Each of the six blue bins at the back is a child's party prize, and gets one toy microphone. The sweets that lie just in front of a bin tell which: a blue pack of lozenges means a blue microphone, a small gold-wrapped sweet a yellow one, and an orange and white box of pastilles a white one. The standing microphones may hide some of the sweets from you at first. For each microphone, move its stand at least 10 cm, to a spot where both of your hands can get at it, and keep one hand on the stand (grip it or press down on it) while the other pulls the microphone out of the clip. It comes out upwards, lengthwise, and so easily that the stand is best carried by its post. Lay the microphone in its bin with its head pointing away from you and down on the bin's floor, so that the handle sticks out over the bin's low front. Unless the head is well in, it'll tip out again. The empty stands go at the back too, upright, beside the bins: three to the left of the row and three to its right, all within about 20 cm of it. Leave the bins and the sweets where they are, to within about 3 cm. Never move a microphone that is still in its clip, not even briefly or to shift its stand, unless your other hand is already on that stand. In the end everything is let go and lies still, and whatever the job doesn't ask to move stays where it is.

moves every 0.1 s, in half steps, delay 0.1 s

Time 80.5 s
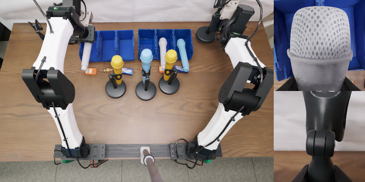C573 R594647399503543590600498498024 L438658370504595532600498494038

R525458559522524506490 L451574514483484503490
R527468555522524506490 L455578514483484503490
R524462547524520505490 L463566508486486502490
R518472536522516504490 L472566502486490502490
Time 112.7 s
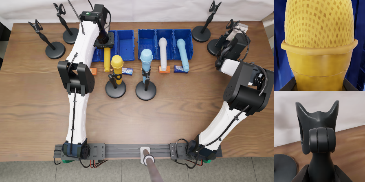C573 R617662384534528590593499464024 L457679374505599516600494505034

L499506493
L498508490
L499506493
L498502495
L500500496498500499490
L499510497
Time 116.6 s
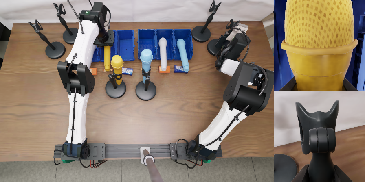C573 R617662384534528590593499464024 L457677375506598519600493505034

L497514483491500500490
L497514483493500501490
L497514483493500501490
L497514483491500500490
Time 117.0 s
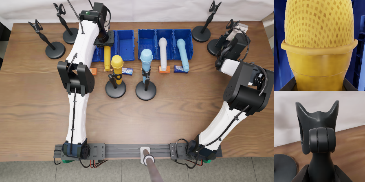C573 R617662384534528590593499464024 L457678375506598519600493505034

L498506486493500501490
L497506488495500502490
L498506490
L498508486493500501490
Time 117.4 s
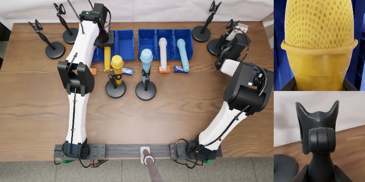C573 R617662384534528590593499464024 L457678375506598519600493505034

L500506487493500501490
L499506488
L500508491
L499516488
L500518487493500501490
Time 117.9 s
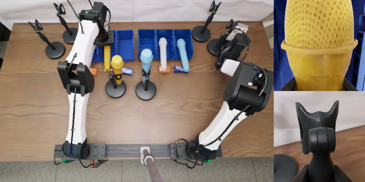C573 R617662384534528590593499464024 L457676375506598519600493505034

L499518484491500500490
L500528478488500501490
L500536473487500500490
L501540471486500502490
L501530471488500501490
L502518477491500500490
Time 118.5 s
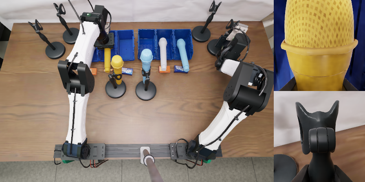C573 R617662384534528590593499464024 L457681374505599516600494506034

L503516475491500500490
L505514476491500500490
L504516473491500500490
L505512476491500500490
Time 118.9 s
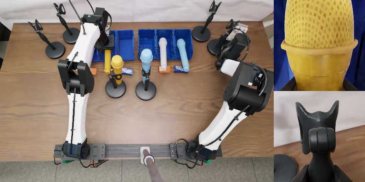C573 R617662384534528590593499464024 L457683372505599514600494506034

L506508478492502498490
L507502481494502499490
L507502481494502499490
L507502481494502499490
L507502481494502499490
L507502481494502499490
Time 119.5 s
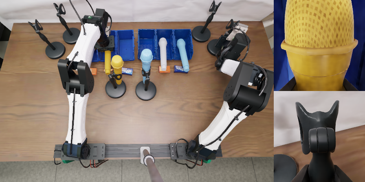C573 R617662384534528590593499464024 L456684372505599513600494506034

L505502485
L503500488
L503500493
L503502495
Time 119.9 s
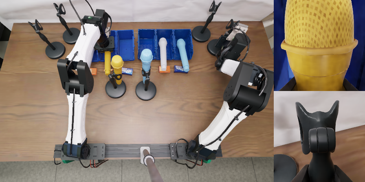C573 R617662384534528590593499464024 L456684370505599512600494506034

L503502495
L503502495
L503502495
L503502495
L503500495
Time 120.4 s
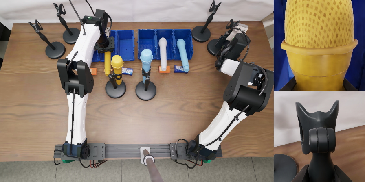C573 R617662384534528590593499464024 L456684370505599512600494506034

L503500495
L503500495
L503500495
R500500500500500500540 L503500495498500499514
R500500500500500500540 L503500495498500499511
R494482481500500500540 L504472497504500500510
R486462464500500500513 L504446497513500500500
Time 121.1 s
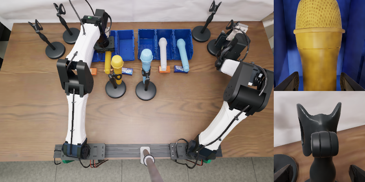C573 R617662383534528589593499464065 L456683370505599512600494506045

R466450446500498500506 L503432499517500502500
R453432441505496498500 L502426501519500502500
R458442458505496498500 L503456499512500503500
R449462459503494499500 L510470494507504503522
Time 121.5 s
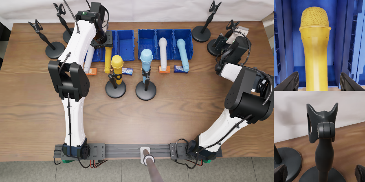C573 R612658376533529590594499465074 L457670371507597523600492505045

R440478453500494500500 L514476489509504504522
R440480451500494500500 L516472490509506504511
R437472451503492499500 L521458488513508504500
R438472450505494498500 L524452487516508503500
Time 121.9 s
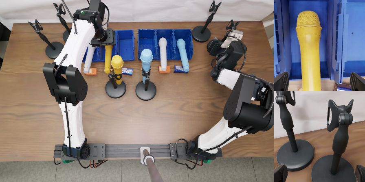C573 R603656369529531591595499470074 L459663370508595529600491503066

R433478445503494499500 L526454484515510505500
R431484444503494499500 L528456480515512505500
R434486443503494499500 L529458481516512503500
R434490443503494499500 L530460479516512503500
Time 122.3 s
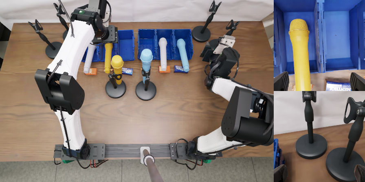C573 R591654360523530592597499476074 L464652367511591539599489497066

R457490461 L520478485511510505500
R458492459504498502500 L521480484511512505500
R451494454504496502500 L527480482513512506500
R438498445502494501500 L534472476515514505500
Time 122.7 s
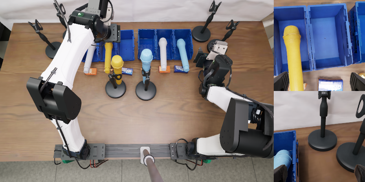C573 R580654352518530594598499481074 L469643364515587548599488491066

R457494461 L527478482513512504500
R459494460504498502500 L523476480513512504500
R454498453504496502500 L526478479514512503500
R440502444504492502500 L535474473516514503500
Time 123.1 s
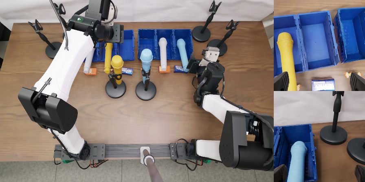C573 R571653347514529595599498486074 L474636361519581555598487485066

R459498460 L528484480512512503500
R462500459502498501500 L528482478512512503500
R454504453502496501500 L529484476514512503500
R441506443502494501500 L540480468517514502500
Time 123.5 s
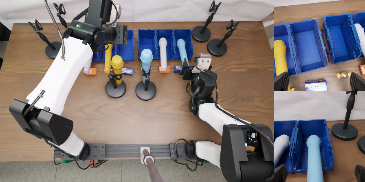C573 R562654340507528596600498493074 L479628357525575562597486478066

R465504458 L529488476513512502500
R466504459504498502500 L527488476513512502500
R460506454504496502500 L530490475513512500500
R446510442501492503500 L542488465516516499500
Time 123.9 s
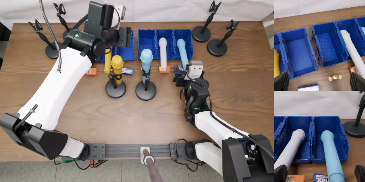C573 R552654333501527596600498499074 L484621352531567568595486471066

R468506460 L532494475511512501500
R470506461501498503500 L533494474511512501500
R461516452500496500500 L538496472513512500500
R450516442502492501500 L545496462516516499500
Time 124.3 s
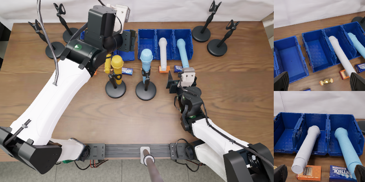C573 R543655326494525597600499507074 L490615346538558572592485463066

R452514443502492501500 L549494455518516495500
R454512444503492504500 L550494453518518495500
R460510449503494504500 L546502456515516496500
R460512449502492501500 L550510453515516496500
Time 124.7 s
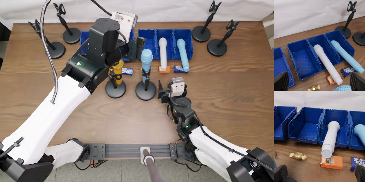C573 R531657317483524596598498518074 L498609338549545575587484453066

R457512450502492501500 L554516448516518494500
R468510460502496501500 L546522456512514497500
R473512465501496503500 L546526456511514496500
R470516465500496500500 L550528453513514495500
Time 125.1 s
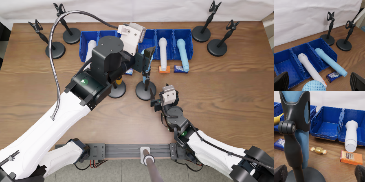C573 R521657309473522594596499528074 L506606328560532574580484442066

R477520473498496499500 L543532463510510498500
R480522486496498498500 L542538460508510497500
R478522496496498498500 L545538457510510494500
R483520498 L536540467505508498500
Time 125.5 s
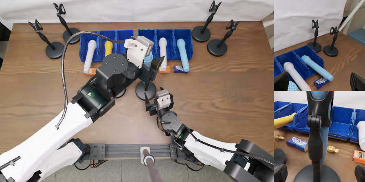C573 R514659305467522592594499534074 L515605318570518569572484432066

R485512522 L532544475503506499500
R484504541 L527540482504504497500
R483504549 L528542478503504499500
R486504542 L524540483501504503500
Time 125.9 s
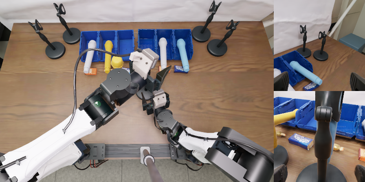C573 R512662308468523592594499534074 L519607313574512566567484428066

R486502533 L518536491499502502500
R488502530 L515534496
R489502528 L513534495499500502500
R490500526 L513534495
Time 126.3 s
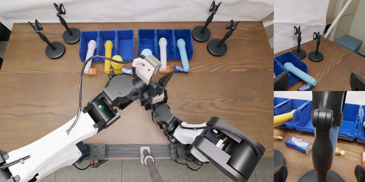C573 R510663312468523592594500533074 L521608309576508564564484425066

R490500524 L512536497498500504500
R492498525 L513534500
R493500523 L513532500498498504500
R495498520 L513532502
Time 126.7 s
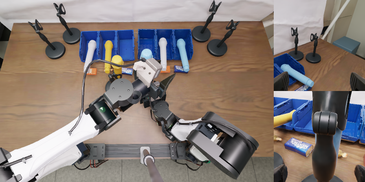C573 R509664315468523592594500533074 L523608308577506563563484424066

R497498514 L509536504496498505500
R499496511 L507536508495496506500
R499496511 L507534508495496506500
R499496511 L507534508495498506500
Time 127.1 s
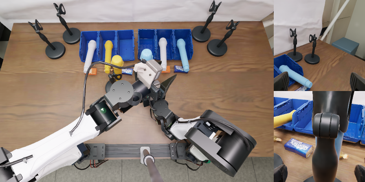C573 R508664316467523592594500534074 L523608307578505563563484424066

R499496511 L507534508495498506500
R500496509 L507534508495498506500
R500498509 L507534508495498506500
R501498507 L507534508495498506500
R501498507 L507530508497498507500
R501498507 L507526508497498505500
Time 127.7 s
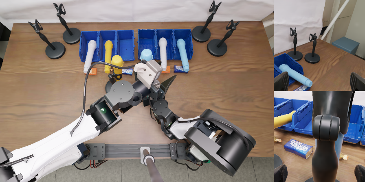C573 R508664317467523592594500533074 L523609307578506563563484424066

R499498506 L504518506
R499498506 L503512504
R499498506 L503512504
R500498504 L503512504
R500498504 L505512504
R500498504 L505510504
R500498504 L505512504
R500498504 L503512504
R500498504 L503512504
R500498504 L503512504
R500500504 L505510504
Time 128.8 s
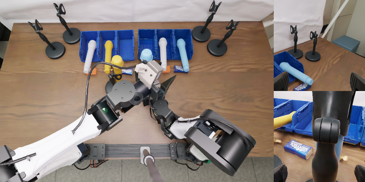C573 R508663317468522592594500533074 L523611307577507563563484424066

L505510504
L503508504
L503506504
L504506502
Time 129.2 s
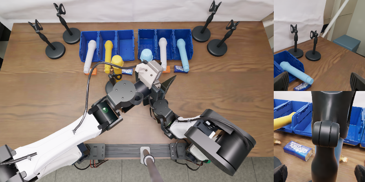C573 R508663317468522592594499533074 L524612308577508563563484424066

L504506502
L504506502
L504506502
L504506502
L501504503
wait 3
R500500500500500500460
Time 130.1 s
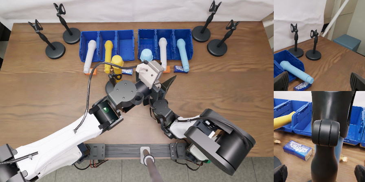C573 R508663317468522592594499533074 L524612308577508563564484425066

R501500498500500500460
R501500498500500500460
R500500500500500500464
R501502498500500500476
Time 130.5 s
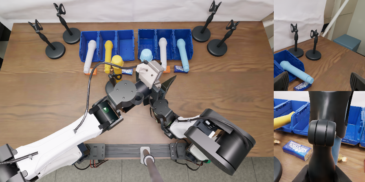C573 R508663318468522592594499533024 L524612308577508563564484425066

R501500498500500500477
R499502497500498500477
R498470499 L495488502
R498442499 L488476503502500496500
R499412497 L483464503505502494500
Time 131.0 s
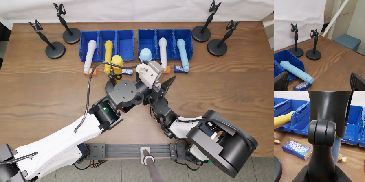C573 R508663317468527591594497534024 L524613308577509563564484425066

R498414499509500509490 L483458503506502492500
R520406510515500514490 L482454500509504491500
R542400518518500518490 L482450496511506487500
R553398519519498516490 L482452496512506488500
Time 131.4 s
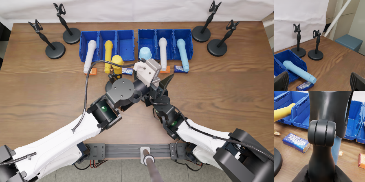C573 R513658317469533589594496534024 L522611310576507564564483425066

R557412510519492516490 L487468496512506488500
R560436500516486512490 L490490497513506491500
R547456494514484509490 L492506498510506494500
R542468487513480506490 L498528504509506495500
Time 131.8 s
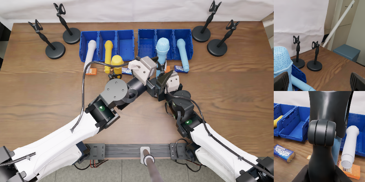C573 R525651319470528591595499532024 L520606310577497564563484424066

R541470484513474506490 L505544509509506495500
R536464482513470506490 L511568514507506499500
R524458483515466505490 L513578515506506501500
R503456484516460503490 L513580515505506498500
